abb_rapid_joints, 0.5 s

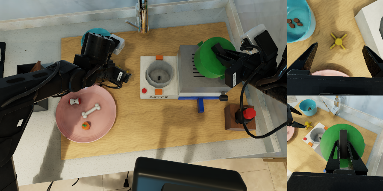R joints 23 94 -81 -2 12 -19, 481 -120 238, 64 57 -52, 67 -75 1, 14. L joints -22 108 -84 10 8 6, 476 172 82, 51 -18 -84, -35 -94 -1, 92. Camera 208 44 702, 30 4 -95, 13 -99 0
T_ROB_R: MoveAbsJ [23.5,94.3,-81.2,-2.5,12.0,-19.0], vmax, fine, tool0;
T_ROB_R: g_MoveTo 13.9;
T_ROB_L: MoveAbsJ [-22.0,108.3,-84.0,9.8,8.0,5.5], vmax, fine, tool0;
T_ROB_L: g_MoveTo 92.1;

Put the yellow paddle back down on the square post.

T_ROB_R: g_MoveTo 0.0;
T_ROB_L: MoveAbsJ [-21.7,111.6,-85.5,8.5,8.1,5.5], vmax, fine, tool0;
T_ROB_L: g_MoveTo 92.6;
